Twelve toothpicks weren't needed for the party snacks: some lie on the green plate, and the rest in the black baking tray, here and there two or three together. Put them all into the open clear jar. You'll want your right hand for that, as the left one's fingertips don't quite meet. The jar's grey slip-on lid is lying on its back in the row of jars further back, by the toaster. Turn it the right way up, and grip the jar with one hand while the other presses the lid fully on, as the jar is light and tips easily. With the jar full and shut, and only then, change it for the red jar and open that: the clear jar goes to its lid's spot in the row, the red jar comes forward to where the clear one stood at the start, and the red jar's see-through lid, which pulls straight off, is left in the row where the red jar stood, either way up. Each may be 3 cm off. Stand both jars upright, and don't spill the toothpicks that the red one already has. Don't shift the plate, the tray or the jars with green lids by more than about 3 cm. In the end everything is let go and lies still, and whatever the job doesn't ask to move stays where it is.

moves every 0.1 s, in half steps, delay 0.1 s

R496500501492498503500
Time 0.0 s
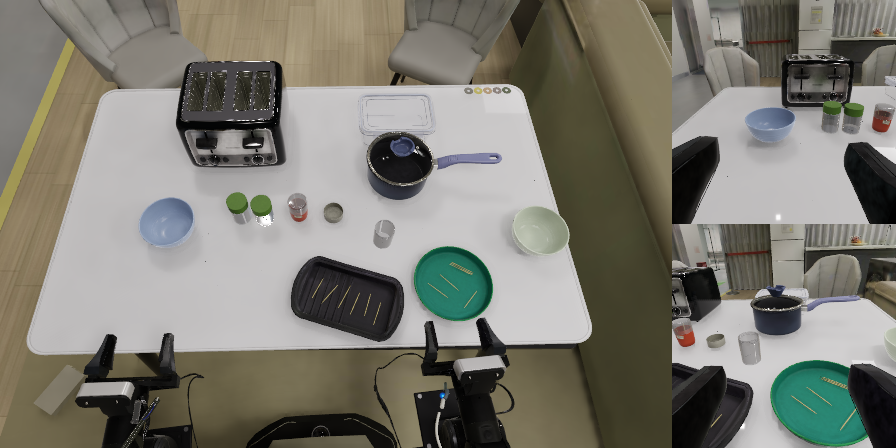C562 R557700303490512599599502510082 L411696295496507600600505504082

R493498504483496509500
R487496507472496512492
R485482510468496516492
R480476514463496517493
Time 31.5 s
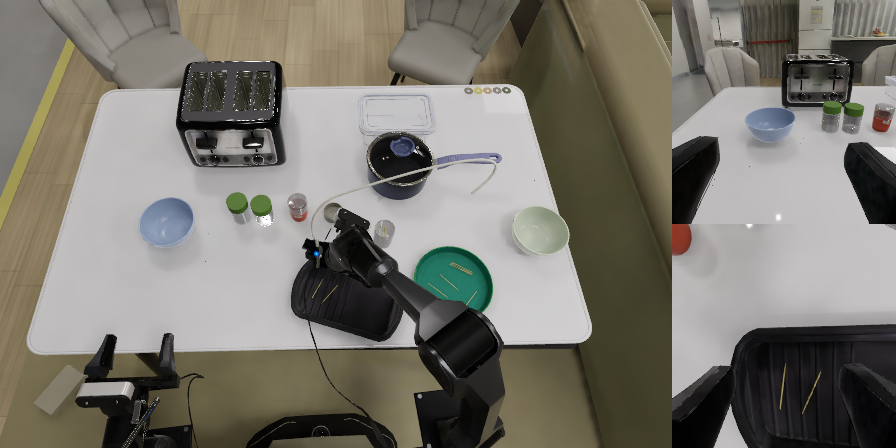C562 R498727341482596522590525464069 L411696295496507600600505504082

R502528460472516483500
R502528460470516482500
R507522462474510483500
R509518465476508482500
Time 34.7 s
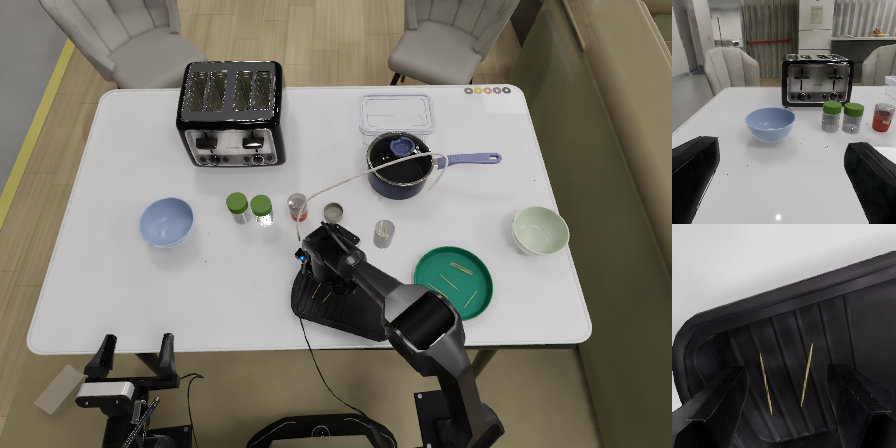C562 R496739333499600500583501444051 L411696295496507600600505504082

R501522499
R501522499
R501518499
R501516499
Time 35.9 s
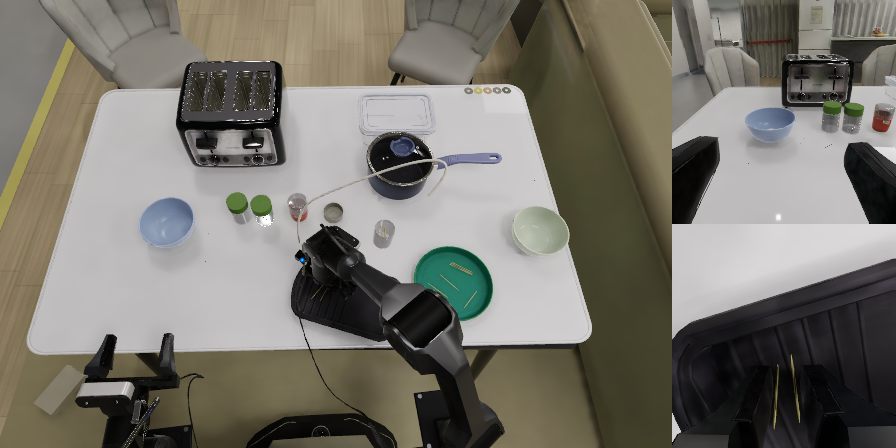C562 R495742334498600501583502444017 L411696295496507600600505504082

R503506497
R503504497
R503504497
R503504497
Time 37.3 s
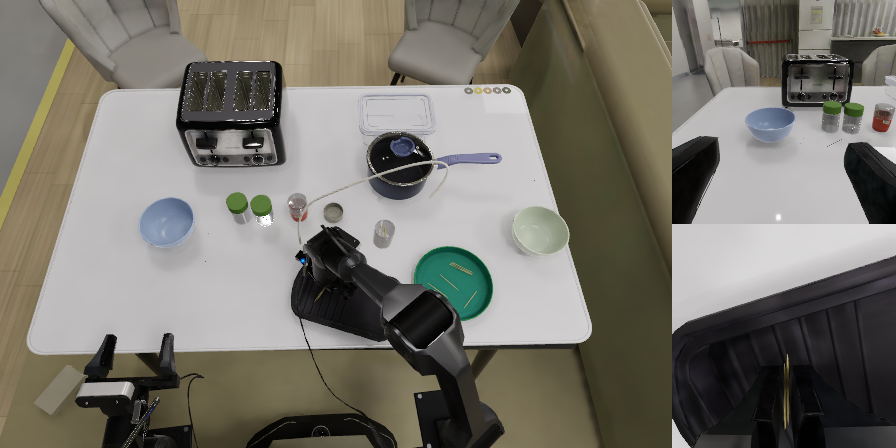C562 R496742333498600501583503444003 L411696295496507600600505504082

R503438506517476511498
R504422516528466517497
R503414525536464521497
R509414534538466521498
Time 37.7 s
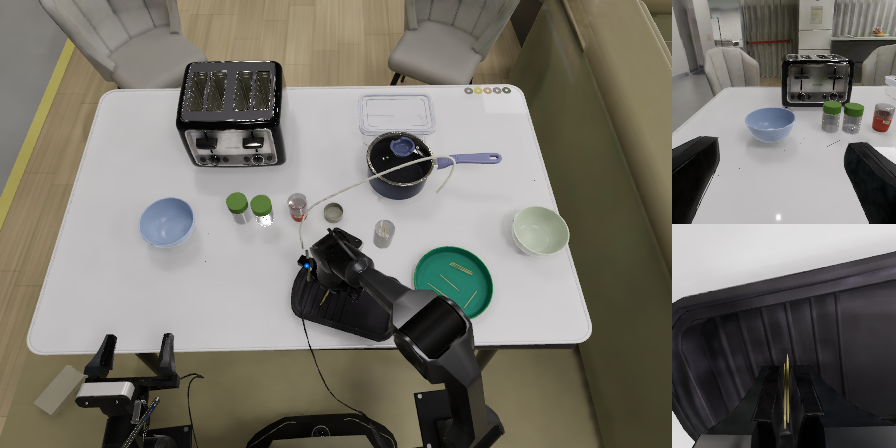C562 R498737331495600504589507455003 L411696295496507600600505504082

R516418538541466518497
R522422541543468516498
R525424544544470515497
R527428549547472512497
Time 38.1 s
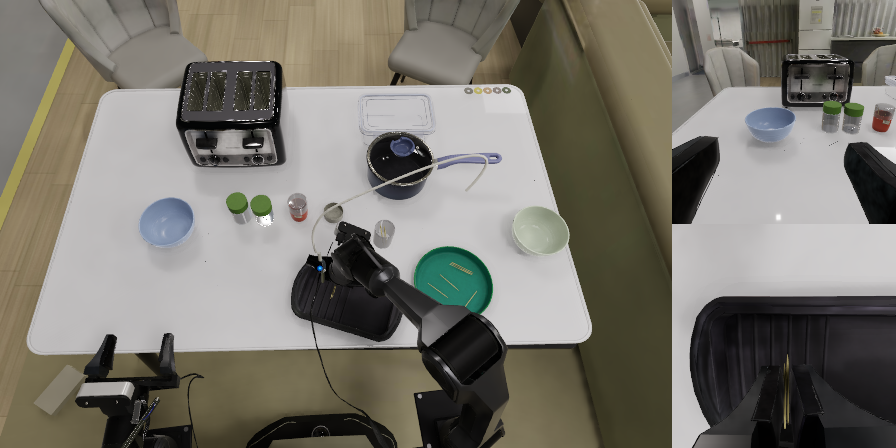C562 R502730333486598516594518471003 L411696295496507600600505504082

R530432552548474511498
R532436553550476509498
R535438556552476506497
R536442558552478504498
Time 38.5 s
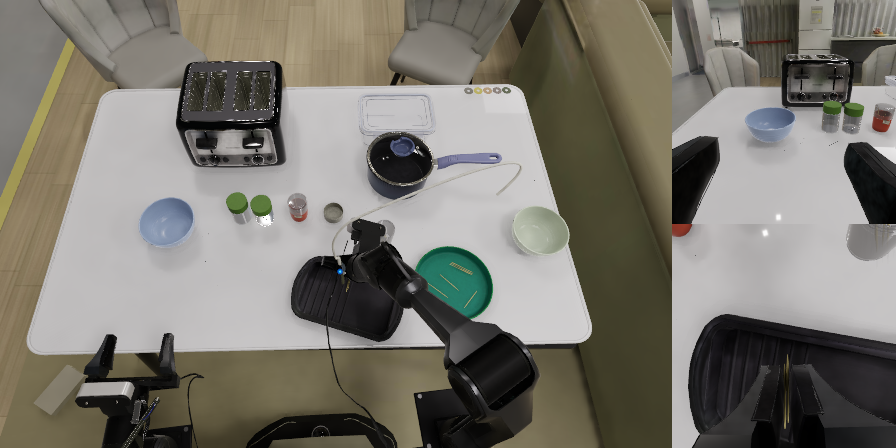C562 R510724337478592532596526490003 L411696295496507600600505504082

R536444560554480502498
R537446562557482499497
R538446565558482498498
R538444565561482495497
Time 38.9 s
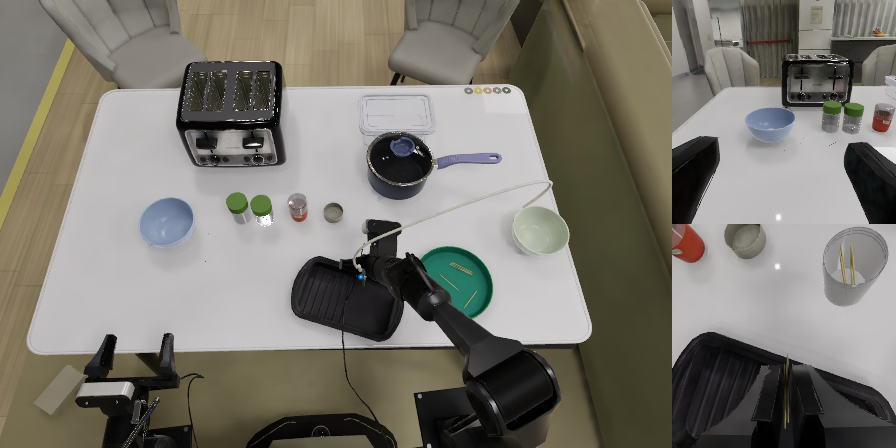C562 R519722341476585547597524506003 L411696295496507600600505504082

R538442565559484494498
R520442556548488497498
R515442554545490497498
R513442552544490498498
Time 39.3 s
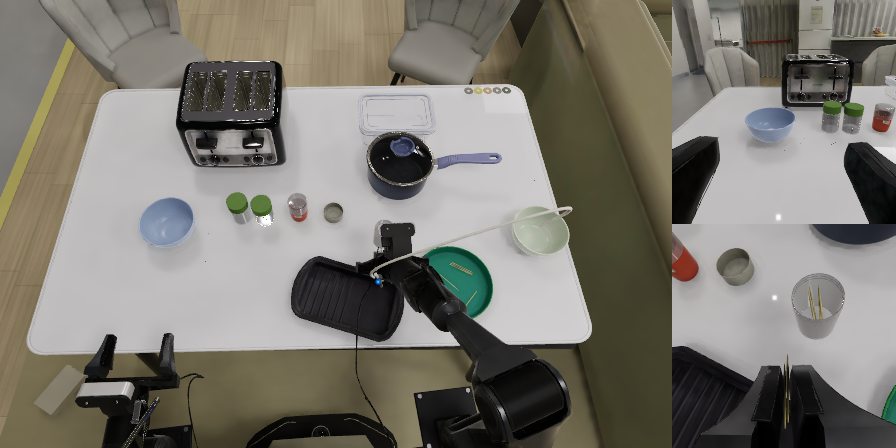C562 R527722346477576560597516517003 L411696295496507600600505504082

R515442551545492497498
R509442548541494498497
R506442548538496498498
R506440548537498500498
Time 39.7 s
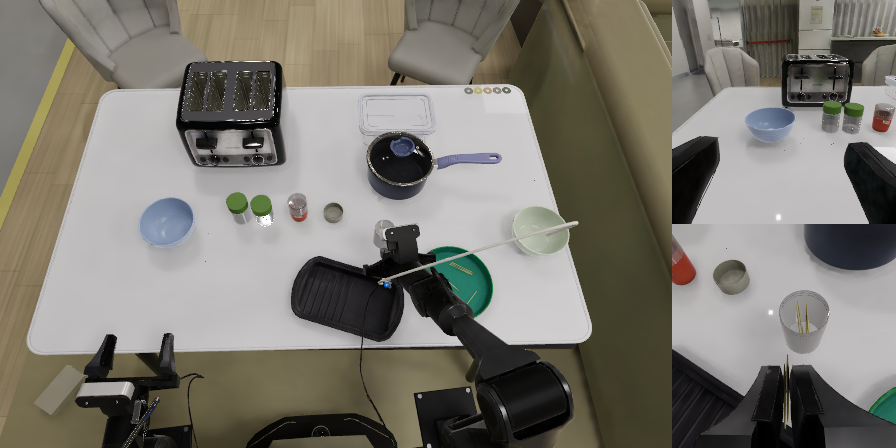C562 R530721348476571566597510524003 L411696295496507600600505504082

R509440548538498498498
R512442548538498498498
R512442548538498498497
R506442545537498500498
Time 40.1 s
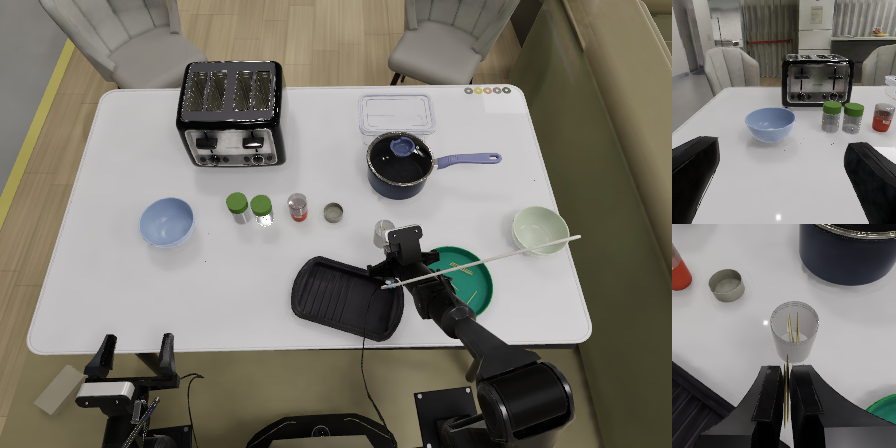C562 R533720350477566571596504527003 L411696295496507600600505504082

R500444542531500502498
R498448540527500504498
R496450538524500504498
R498450537523502505498
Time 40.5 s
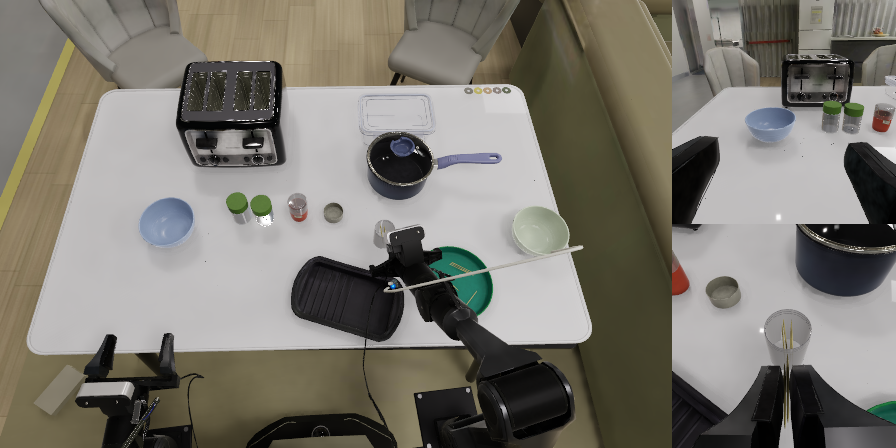C562 R534720351477563574596501529003 L411696295496507600600505504082

R495450537523502505498
R495454534521502504498
R496462527516500504498
R497476517510502504498
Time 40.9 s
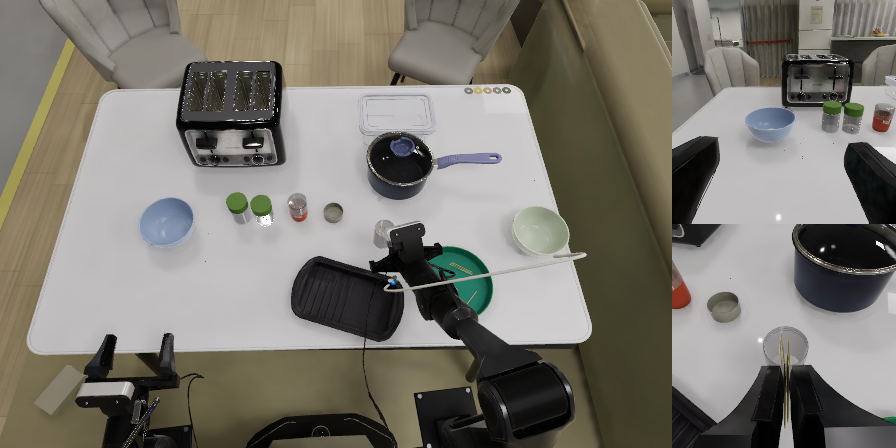C562 R534716354477558578596499529003 L411696295496507600600505504082

R497488509
R499496504
hold
hold
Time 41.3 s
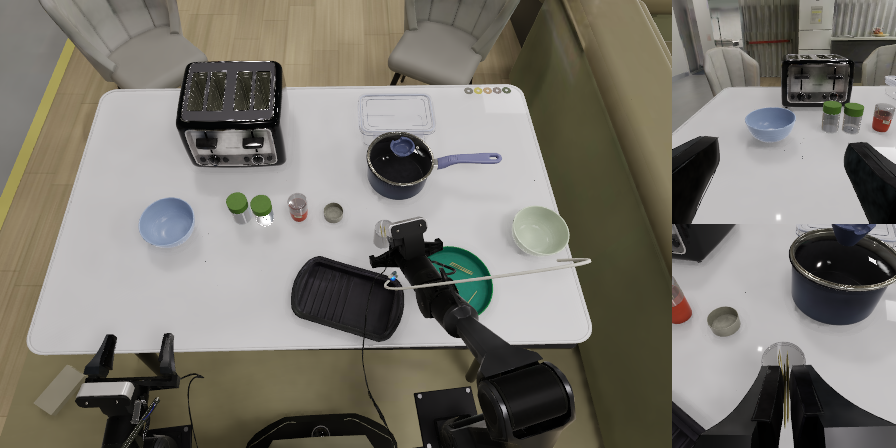C562 R534714355477555580596500528003 L411696295496507600600505504082

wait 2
R490494516504498501498
R483486531507498501498
R478482551511498503498
R474482561511498503498
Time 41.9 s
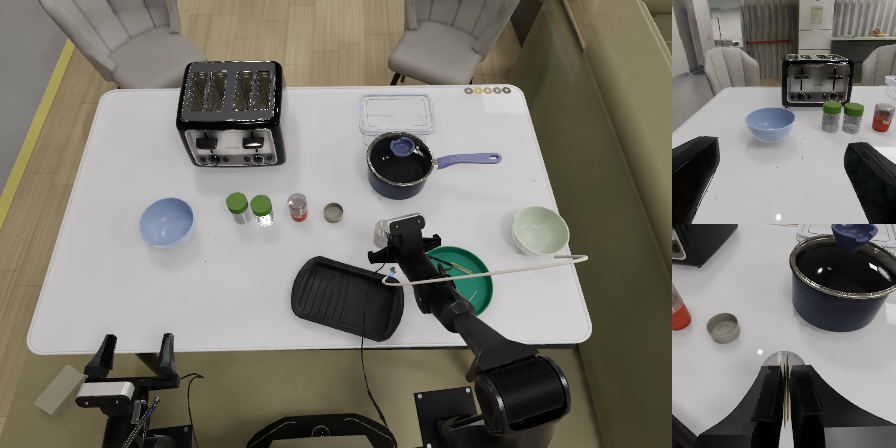C562 R532713359476553581596500528003 L411696295496507600600505504082

R479490553513498504498
R485498541511498503498
R492514520509498503498
R494524509507498501498
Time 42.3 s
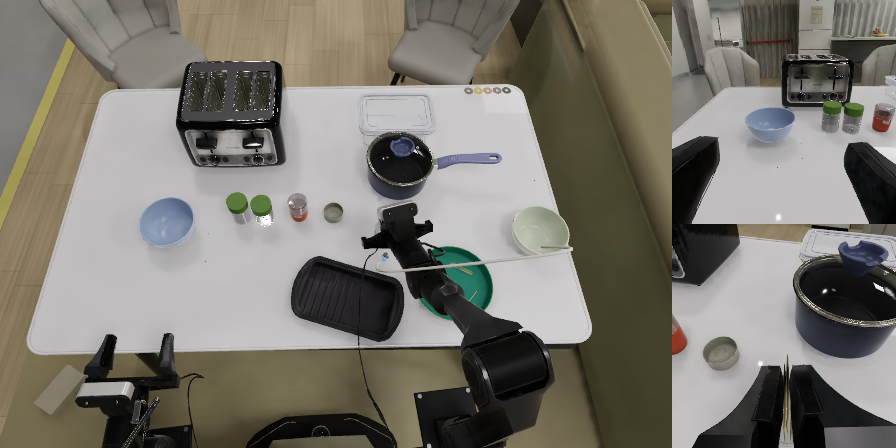C562 R529713367475549584596500528003 L411696295496507600600505504082

R497530497
R500538489
R501538484
R501534484
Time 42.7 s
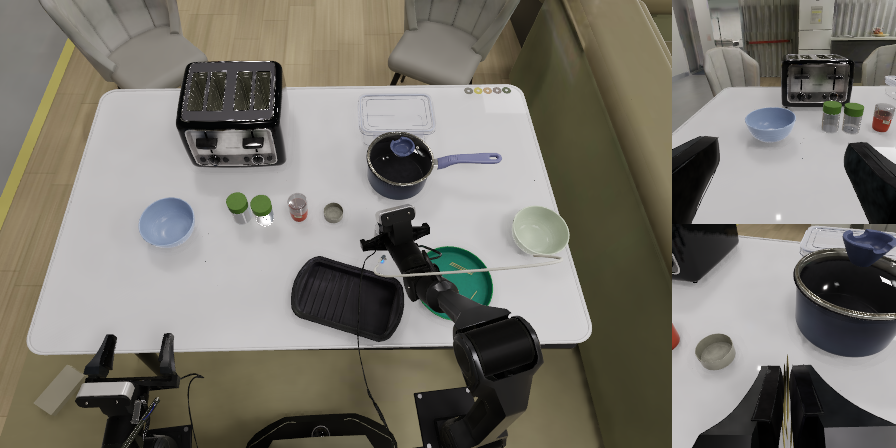C562 R529719369475546585596499528003 L411696295496507600600505504082

R500518489
R498506490
R498498490
R498498490
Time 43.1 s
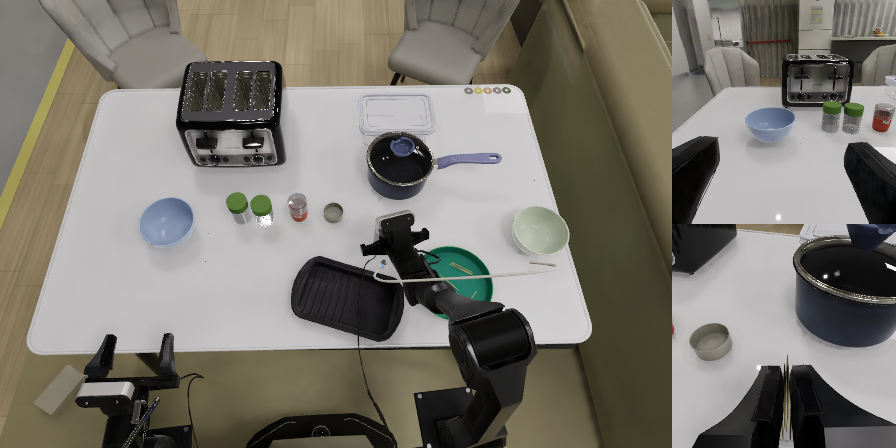C562 R530723368475546585596499528003 L411696295496507600600505504082

R498498490499498501514
R497498492499498501511
R499496493500498500506
R499494496
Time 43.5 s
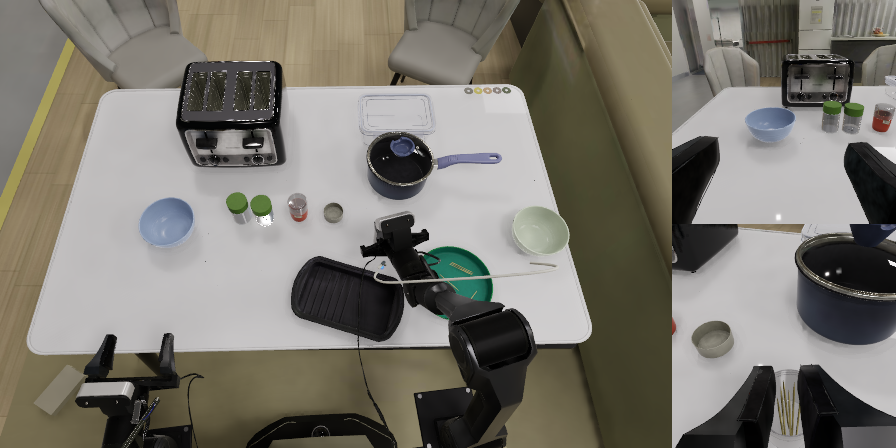C562 R529723367475547585596500529013 L411696295496507600600505504082

R500494497
R500492500
R500494500
hold
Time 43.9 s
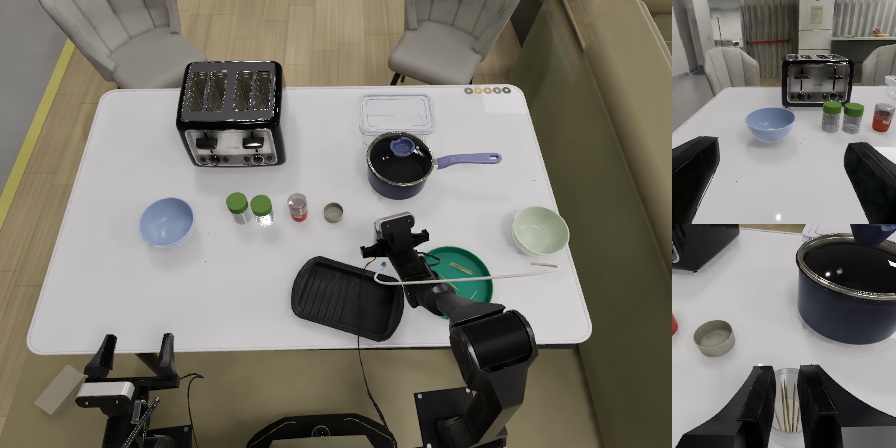C562 R529723367474546585596499529013 L411696295496507600600505504082

R503486497489496489500
R507474493480492478500
R513474487471490469500
R518480484470488465500
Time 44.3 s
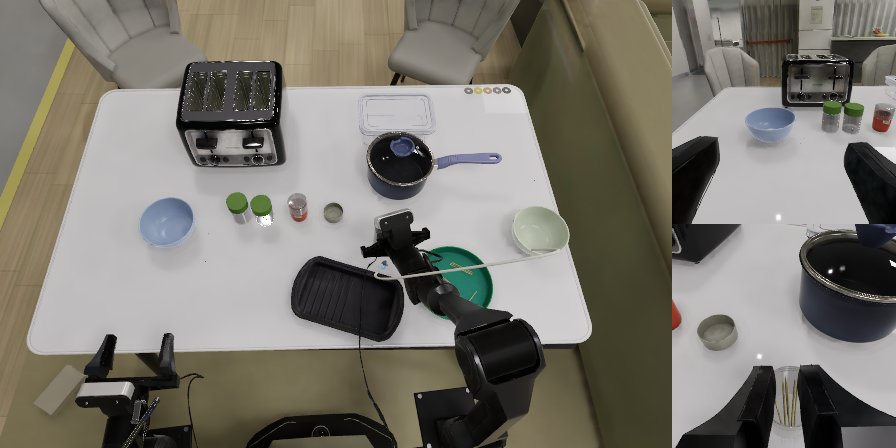C562 R529721366475551582595497531013 L411696295496507600600505504082

R532500473467488465504
R543514461466490469500
R553524451464492471507
R557528444464492471506
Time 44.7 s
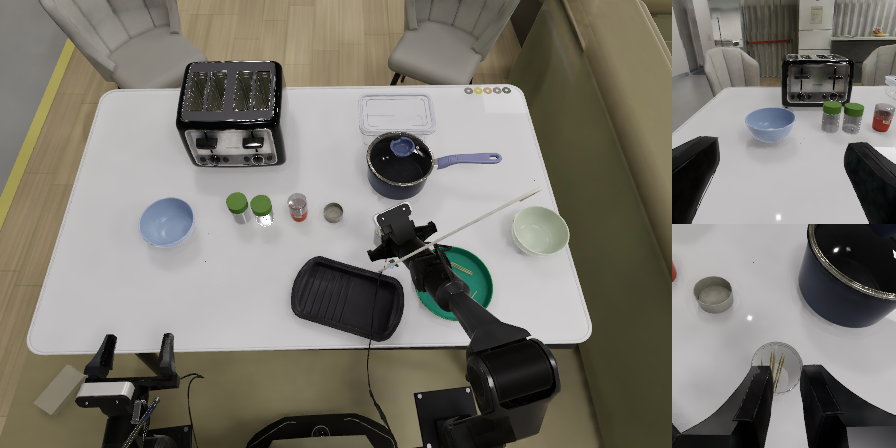C562 R534719360480570569590484541018 L411696295496507600600505504082

R560530441463492472508
R560532438462492474505
R562534437459490476507
R560534436457490478505
